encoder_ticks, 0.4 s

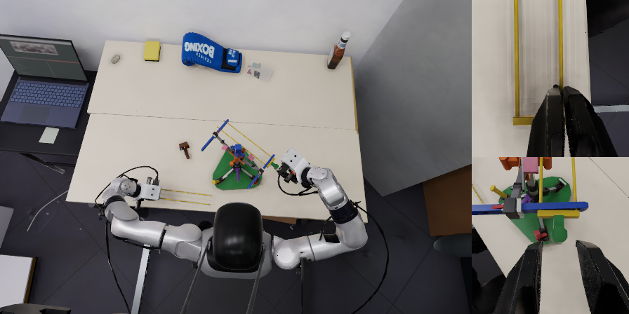R joints 84 -120 -130 -15 87 71 35, 255 -132 242, 39 55 -73, 81 -59 -1, 27. L joints -57 94 -102 33 -43 -53 -63, 168 315 40, -2 -47 -88, -100 6 0, 3. Camera -13 14 1079, 33 1 -94, 6 -100 1
3005,687,566,1872,3040,2850,2444,27,1405,3122,884,2427,1554,1443,1335,3

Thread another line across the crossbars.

3005,687,566,1872,3040,2850,2444,28,1394,3133,891,2408,1546,1455,1317,0
